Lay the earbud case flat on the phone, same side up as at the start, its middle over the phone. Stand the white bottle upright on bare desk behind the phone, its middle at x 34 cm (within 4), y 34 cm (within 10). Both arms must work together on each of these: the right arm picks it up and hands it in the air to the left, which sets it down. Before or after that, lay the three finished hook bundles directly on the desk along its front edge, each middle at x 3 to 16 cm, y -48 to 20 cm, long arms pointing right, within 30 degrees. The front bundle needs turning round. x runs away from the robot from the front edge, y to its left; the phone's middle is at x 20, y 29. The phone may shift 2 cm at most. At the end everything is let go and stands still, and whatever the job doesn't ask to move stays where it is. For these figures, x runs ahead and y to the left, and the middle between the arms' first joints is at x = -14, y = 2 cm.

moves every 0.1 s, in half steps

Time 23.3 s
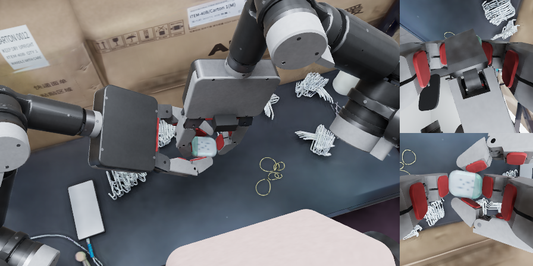C566 R503679320480597486403479488055e572611321 L504680321573568510505481598039e414647266

L500500500499500502507
hold
L500500500500500500507
hold
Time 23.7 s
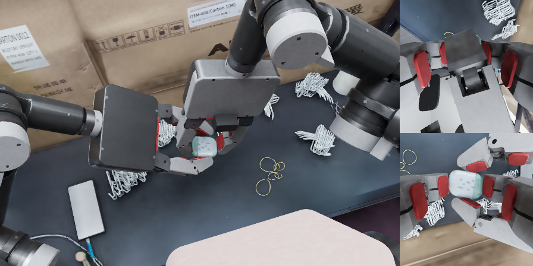C566 R503679320480597486403479488055e572611321 L504680321573568510505481598038e414647266

hold
hold
hold
L500500500500500500508
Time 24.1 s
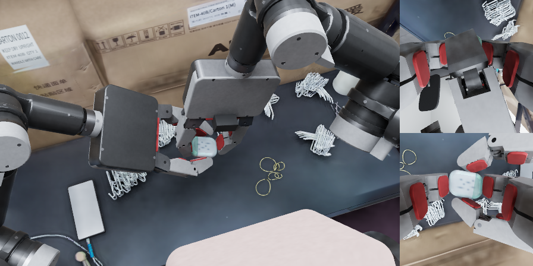C566 R503679320480597486403479488055e572611321 L504680321573568510505481598039e414647266

hold
L500500500500500500508
hold
hold
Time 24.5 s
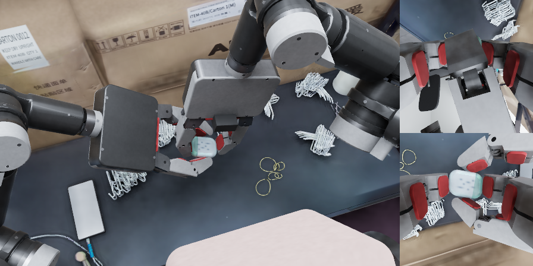C566 R503679320480597486403479488055e572611321 L504680321573568510505481598039e414647266

hold
hold
hold
hold
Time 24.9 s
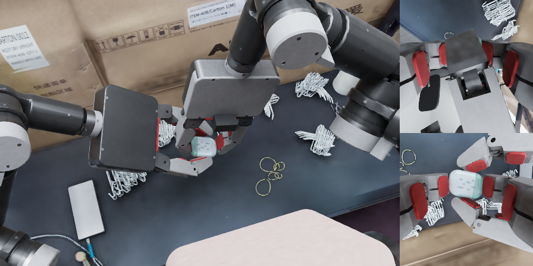C566 R503679320480597486403479488055e572611321 L504680321573568510505481598038e414647266

L500500500500500500507
hold
L500500500500500500508
hold
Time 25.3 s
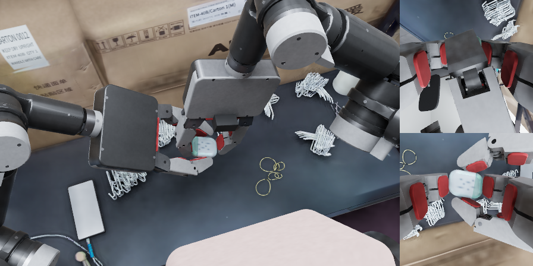C566 R503679320480597486403479488055e572611321 L504680321573568510505481598038e414647266

L500500500500500500506
hold
hold
L500500500500500500505
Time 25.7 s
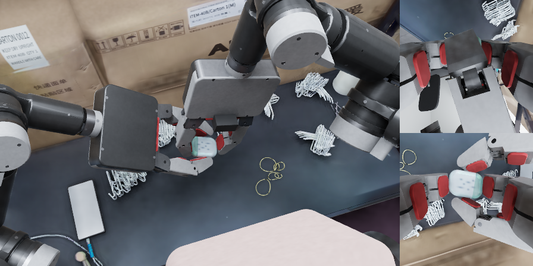C566 R503679320480597486403479488055e572611321 L504680321573568510505481598038e414647266

hold
L500500500500500500509
hold
L500500500500500500506
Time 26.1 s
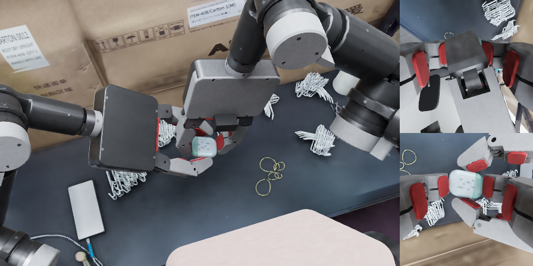C566 R503679320480597486403479488055e572611321 L504680321573568510505481598038e414647266

hold
hold
hold
hold
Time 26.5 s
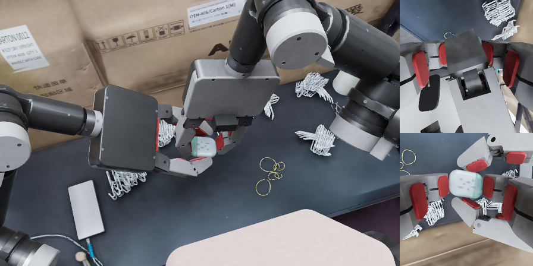C566 R503679320480597486403479488055e572611321 L504680321573568510505481598038e414647266

hold
hold
L500500500500500500507
hold
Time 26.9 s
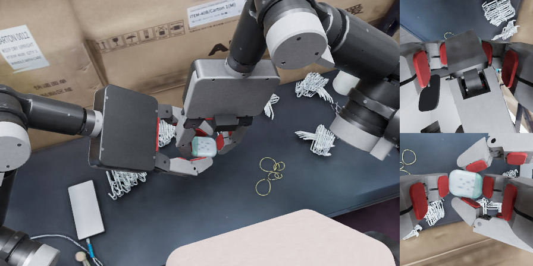C566 R503679320480597486403479488055e572611321 L504680321573568510505481598039e414647266

L500500500500500500508
hold
hold
hold
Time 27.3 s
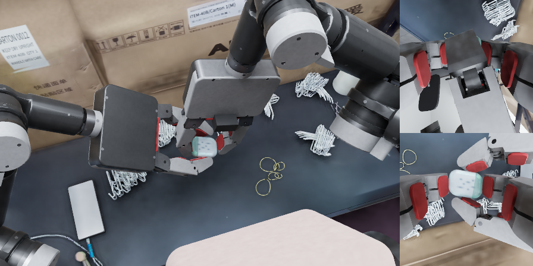C566 R503679320480597486403479488055e572611321 L504680321573568510505481598038e414647266

hold
L500500500500500500505
hold
L500500500500500500508
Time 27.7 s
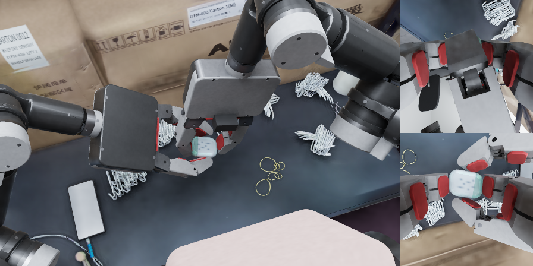C566 R503679320480597486403479488055e572611321 L504680321573568510505481598039e414647266

hold
L498500499500500500507
hold
hold
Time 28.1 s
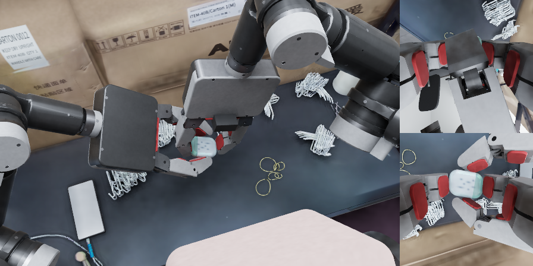C566 R503679320480597486403479488055e572611321 L504680321573568510505481598038e414647266

hold
hold
L500500500500500500506
hold
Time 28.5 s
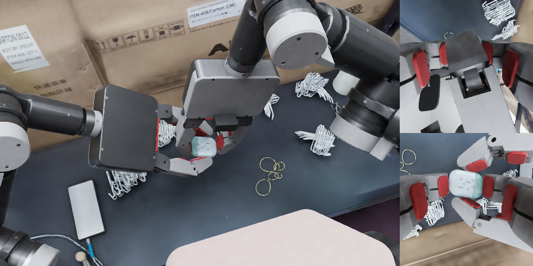C566 R503679320480597486403479488055e572611321 L504680321573568510505481598037e414647266

L500500500500500500508
hold
L500500500500500500507
hold
